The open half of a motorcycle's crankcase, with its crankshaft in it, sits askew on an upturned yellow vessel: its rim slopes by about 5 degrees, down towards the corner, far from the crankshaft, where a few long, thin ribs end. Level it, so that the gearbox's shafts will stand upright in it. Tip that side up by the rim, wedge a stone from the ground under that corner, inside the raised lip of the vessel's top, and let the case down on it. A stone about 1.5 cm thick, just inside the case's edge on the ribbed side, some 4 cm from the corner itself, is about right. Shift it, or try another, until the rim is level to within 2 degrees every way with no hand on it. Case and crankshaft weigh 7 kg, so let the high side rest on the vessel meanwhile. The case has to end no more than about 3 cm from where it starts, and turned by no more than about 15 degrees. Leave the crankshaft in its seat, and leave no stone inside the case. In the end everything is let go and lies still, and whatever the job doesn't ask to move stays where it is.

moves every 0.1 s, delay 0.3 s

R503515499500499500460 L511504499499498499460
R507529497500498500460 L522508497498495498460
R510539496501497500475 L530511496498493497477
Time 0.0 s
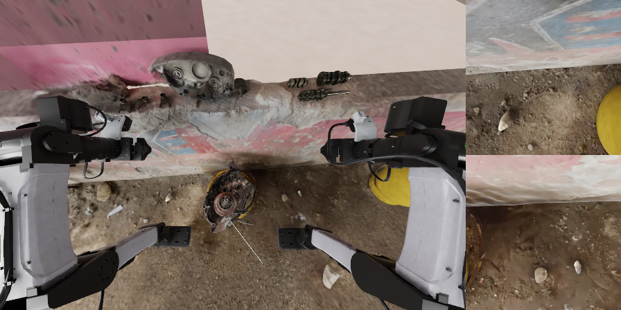C564 R587604308499589546600500502094 L420607306502589545600498499094

R507522499506497499494 L521506496500491498500
R506516503509495499500 L518502496502489499500
R506518504510495499500 L519501496502488499500
R508527502508495500500 L524504495501487498500
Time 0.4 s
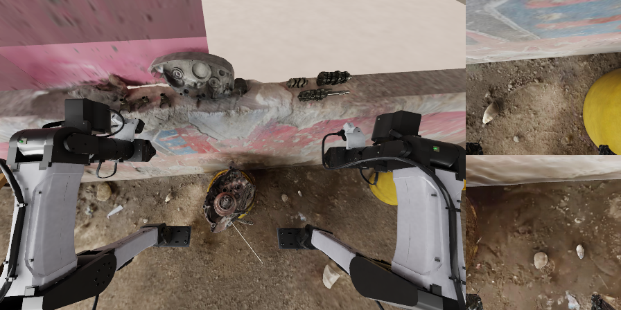C564 R590619305498592539600501501050 L430612306505592539600495499053

R506520503507495499500 L518503497501489498500
R506519505508494499500 L517504497501487498500
R507521506509494499500 L519504497501487498500
R508529503508495499500 L524507497501487498500
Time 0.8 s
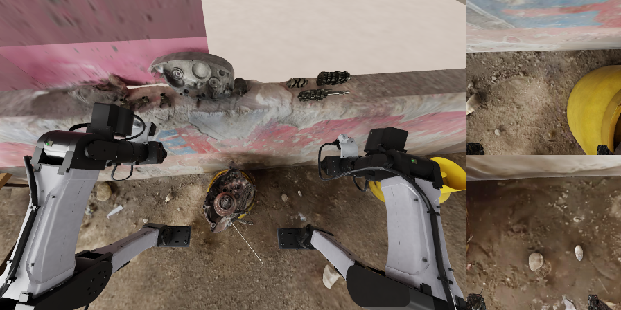C564 R593629304497592540600502503049 L437614304505592538600493504053

R506520504508495499500 L518505498501489499500
R506519506509495499500 L516506499501487499500
R508520507510494499500 L519507500500487499500
R509528504508494499500 L524511500499487499500
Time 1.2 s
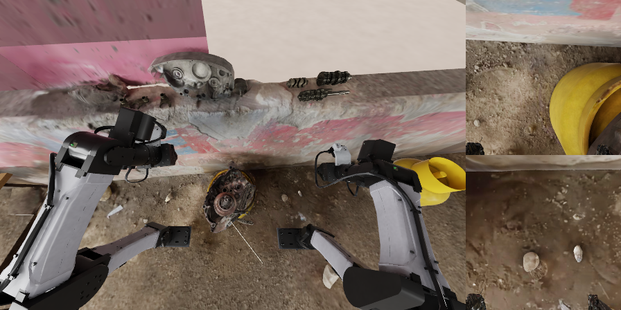C564 R595642302495592539600503506049 L447616302504593537599491511053

R507520505507495499500 L519510501499489499500
R507521507508494499500 L518511501499488499500
R508525507508494499500 L520511500499487499500
R509536504506494500500 L524512500499487499500
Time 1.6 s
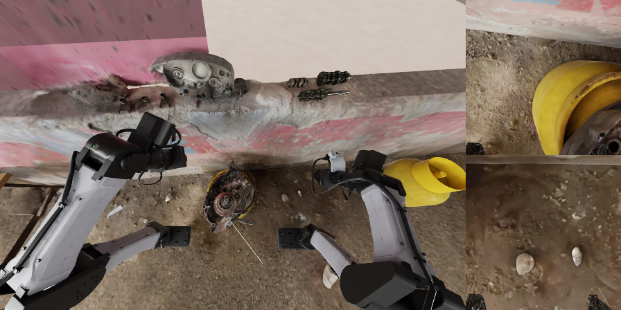C564 R598652301494591541600502508049 L456619301504593535598489518053

R507528505505495500500 L520511501499489500500
R508526507506494499500 L518510502499488500500
R509527508507494499500 L520510501499488499500
R510535505506494500500 L525510501499488499500
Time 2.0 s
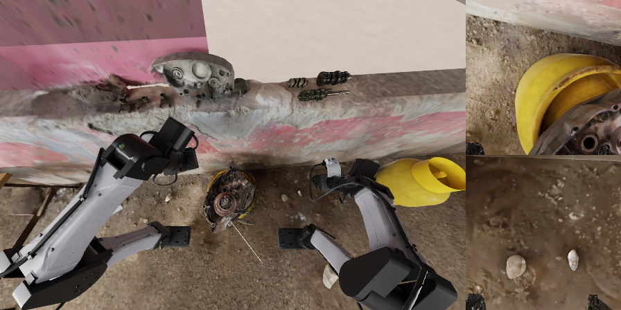C564 R600664300493590542599503511049 L465622300504594533596487526053

R507528505505495500500 L521506501500490499500
R508527507506495499500 L521505503501489499500
R510528508507494499500 L523502503502489498500
R511536505506495500500 L528503503502488497500
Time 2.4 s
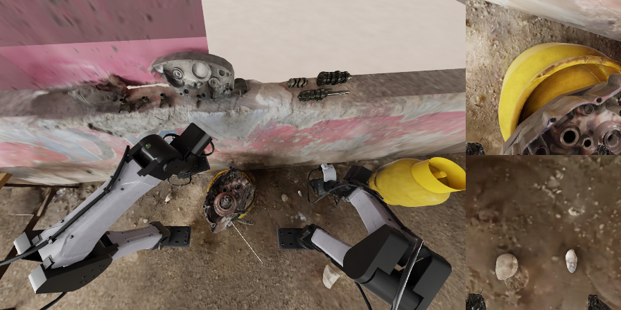C564 R603675298491590542599503514049 L472627299502596529593488534053

R508528504505495500500 L523502503502490498500
R508526507506495499500 L522503504501490498500
R510527508507494498500 L524503504501489498500
R510536504506494499500 L529504503501489498500
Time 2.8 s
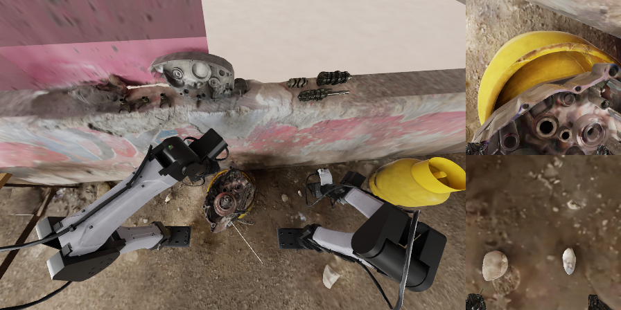C564 R605687297490590542599504516049 L481630298503596527590486541053

R507529503505495500500 L523504502501491499500
R508527505506495499500 L523504502501490499500
R510528507507495499500 L524504502501489498500
R510535504506495500500 L528505502500489498500
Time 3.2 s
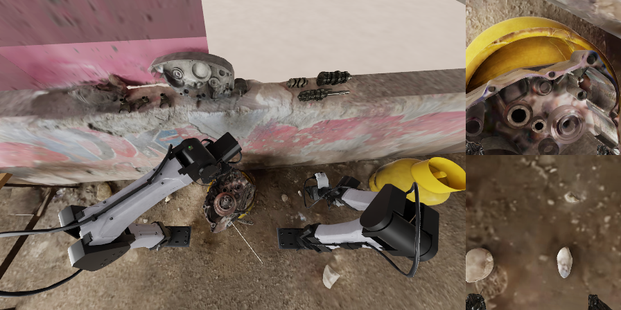C564 R608697297489590542598503519049 L489632297503597525587485546053

R508528505506495500500 L523505501500491499500
R510521509507495498500 L519504502500492499500
R513515513508495497500 L516503501500493499500
R513515512507496498500 L515502501500493499500
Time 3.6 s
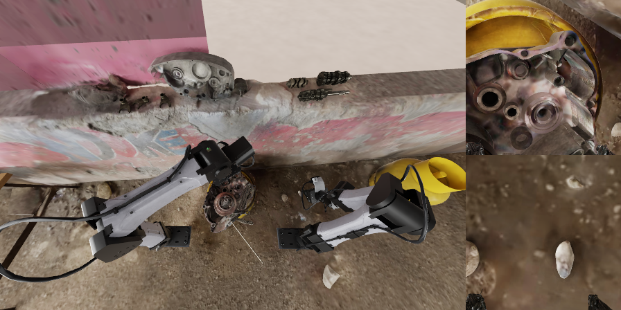C564 R609709294487590541598505521049 L497635297504597524583484553053

R510514509506497499500 L514502500500494499500
R507511508505497500500 L511502500500495500500
R504509508505497501500 L509502501500496500500
R504507507504497501500 L508501501500496500500
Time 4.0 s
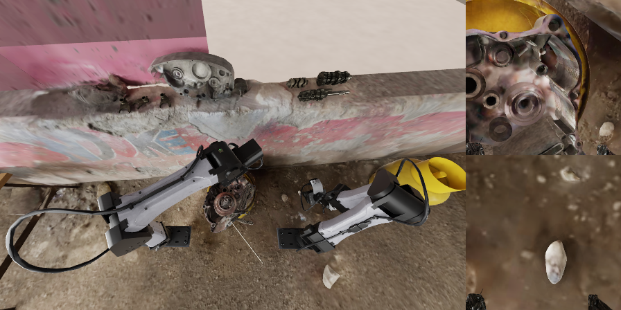C564 R612716295488589543597502524049 L503637297504597524579483558053

R503507506504497501500 L508501501500497500500
R502507505504498502500 L508501500
R501508504503498502500 L508501500500497501500
R500506504503498502500 L506501500
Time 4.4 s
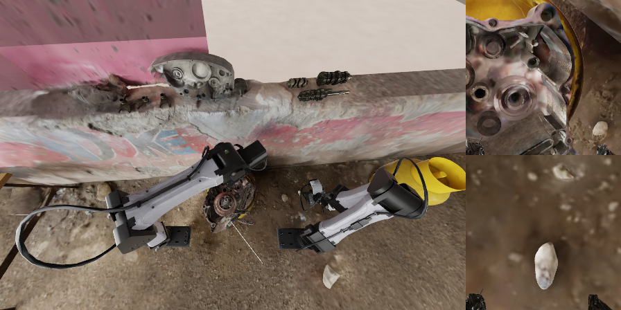C564 R614719296488589544597500526049 L506638296504597524577482561053

R500503505503498502500 L503500501
R500501505503499502500
R500500505503499502500
R499501504503499503500
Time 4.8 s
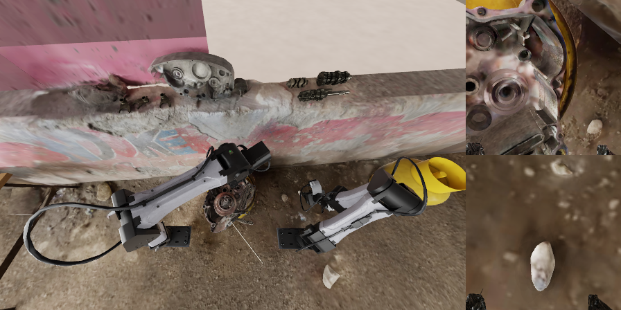C564 R614722295488589545596500527049 L508638296505597524576481562053

R498501503502499503500
R498501502502499503500
R497500501 L497501499
R497500500 L496501499
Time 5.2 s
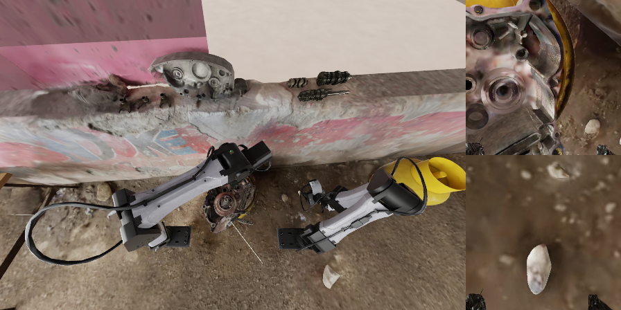C564 R615722296487588546596500527049 L509638297505597524576480562053

R497500499 L496501499
R498500499 L496500499
L497500500
L498500500
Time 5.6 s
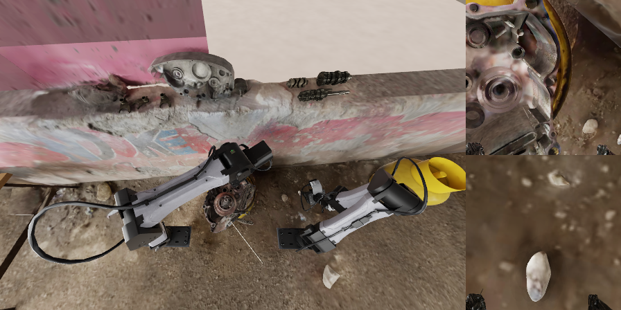C564 R614721297486587548596501528049 L509638297505597524576481563053

hold
hold
hold
hold
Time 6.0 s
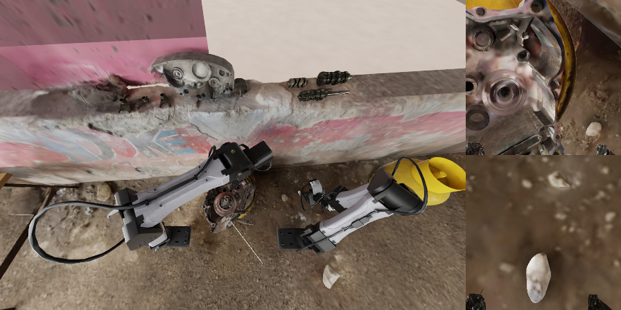C564 R614721297486587548596501528049 L508638297503597524576482563053

R499515500 L507514500495501500500
R499530501499501500500 L514527501491502500500
R500532502 L515530501490502499500
R503530504501502497500 L520534498488503497500
R509526509503503495500 L524533500487503495500
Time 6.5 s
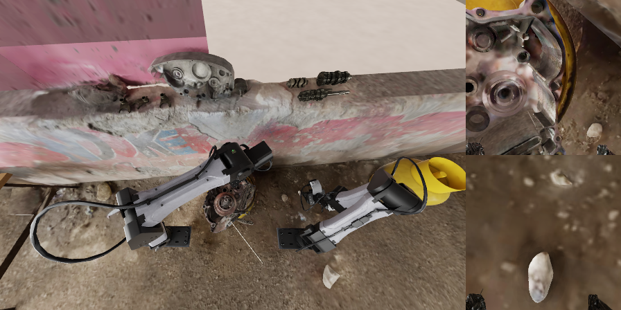C564 R614724296484587547596503528049 L509640297502597523576483563053

R510521511504502495500 L523527501488503494500
R508520509503502495500 L522528502488503495500
R507517508503502496500 L519524501489503495500
R506515507502501496500 L518519501490502495500
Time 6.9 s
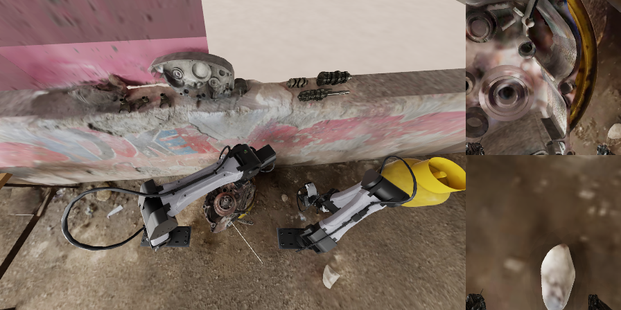C564 R612736295482588545596506527049 L513653297498599511577495563053

R505509506502501497500 L513518500491502497500
R504503506502501497500 L509516500492501498500
R504500505501501497500 L506515499492501499500
R502500504501501497500 L504510498493501499500
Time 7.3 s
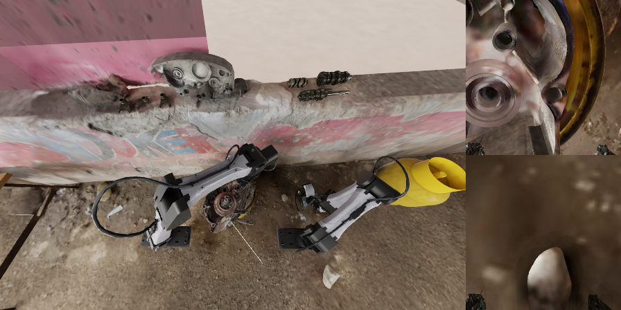C564 R613741296484587546596504526049 L517660297497600504578500562053

R502500504 L502509497493501500500
R502500503 L500508496493501501500
R501501502 L498510496492500501500
L497511495491500502500
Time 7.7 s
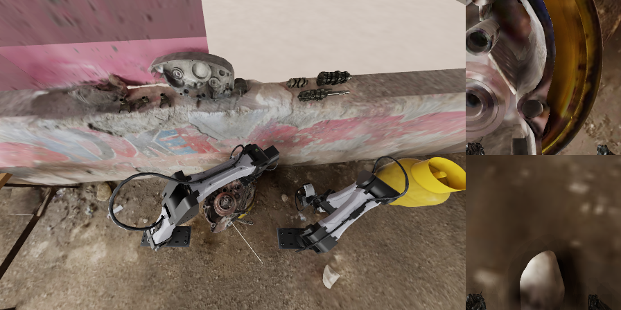C564 R614741297485587547596503526049 L518664298495600502578502562053

R500501499 L496511494491500502500
L497508495492500501500
L496504494493501501500
L497502495494501500500
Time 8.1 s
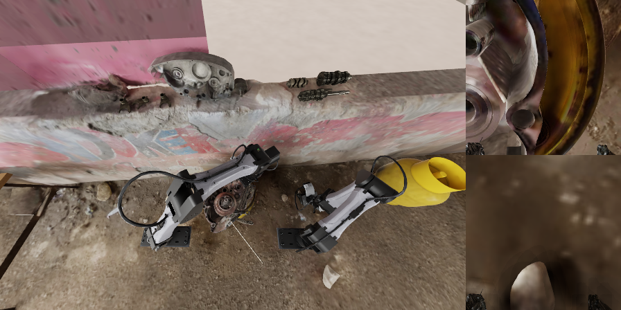C564 R614741298487587548597501526049 L519667298493600500578505562053

L497501495494500499500
L497502495494500499500
L497502494494500499500
L497502495495500500500
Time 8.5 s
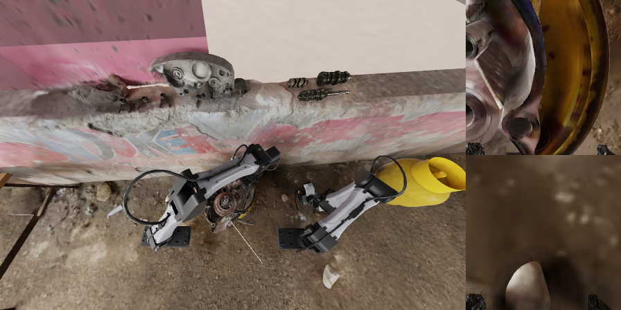C564 R615741298487587548597500525049 L519667298492600499578507562053

L497502496496500500500
L498502497
L499502498
L499502499
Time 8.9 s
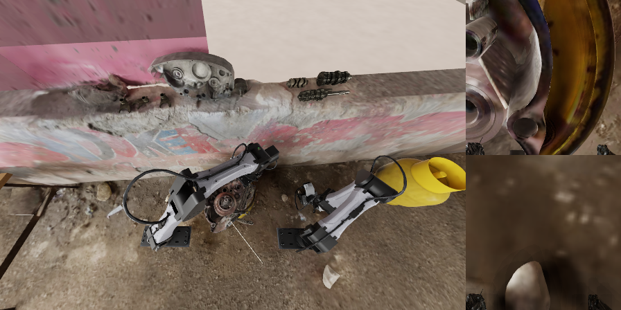C564 R615741298487587548597500525049 L518667297493600495578508562053

L499502499
L499502500
L499502500
hold
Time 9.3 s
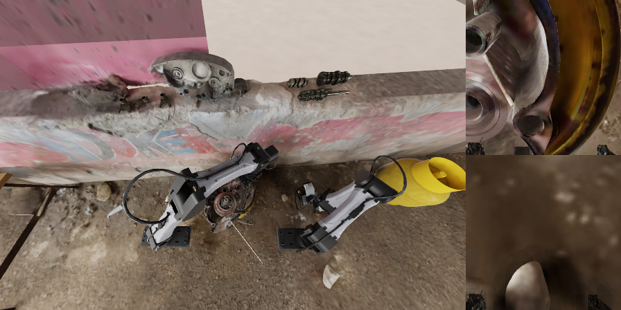C564 R615741298487587548597500525049 L518667297493600494578509562053

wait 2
R498502498
R496505497
R496505497
R496504497500500500495
R496504497500500501495
R497504497500500501493
R498504498499500500493
R498504498499500500493
R499504497499500500493
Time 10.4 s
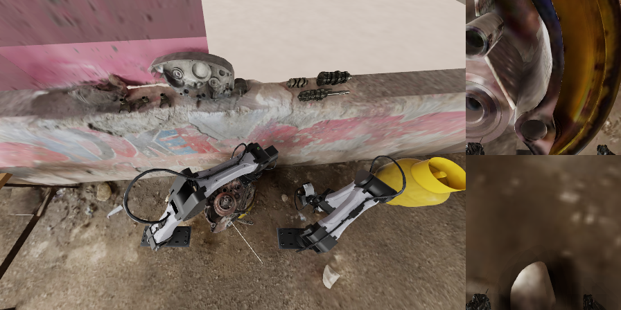C564 R614741298487587548597500526044 L518668296493600494578510562053

R499504497499500500493
R500504497498501500493
R501504496498501500493
R501504496498501500493
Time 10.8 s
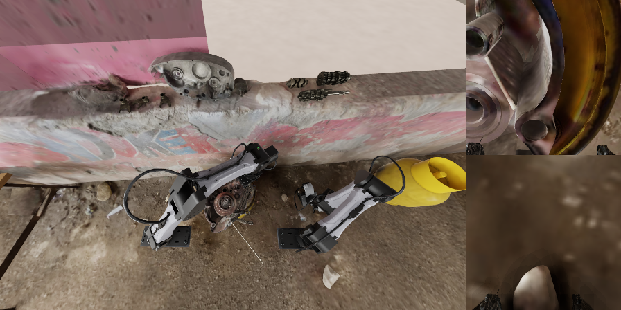C564 R614741298486586549597500526032 L518668296493600494578510562053

R500504496497501500493
R501504495497501500493
R501503495497501500493
R501503495497501499493
